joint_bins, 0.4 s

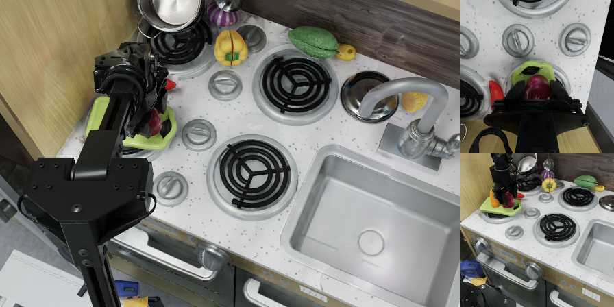R joints 25 20 12 3 57 -66, 310 159 63, -1 1 -100, -100 -2 1, 36. Camera -5 -132 850, 37 19 -91, 45 -89 0

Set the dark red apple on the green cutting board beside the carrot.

131 133 127 127 126 130 0
